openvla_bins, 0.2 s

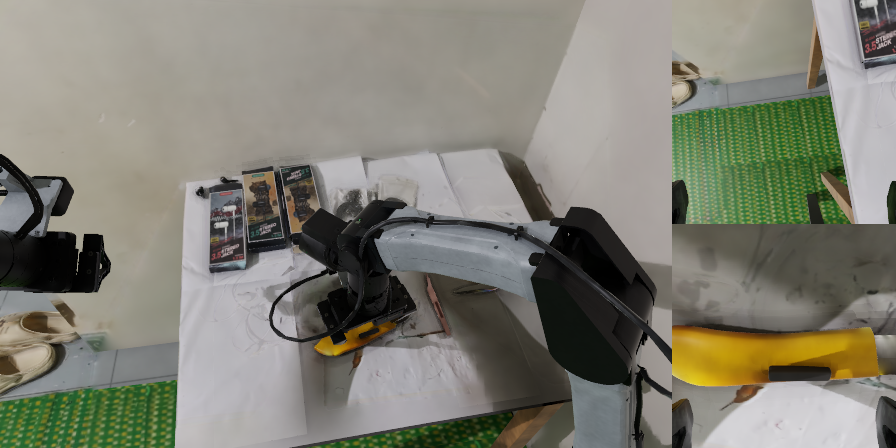R 47 164 743, 1 63 78, 92 -32 24, 89. L -347 53 588, -4 15 99, 100 2 4, 97. Camera 742, 0 -62 -79

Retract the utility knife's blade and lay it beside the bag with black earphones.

128 128 128 128 128 128 233 128 128 128 128 128 128 254
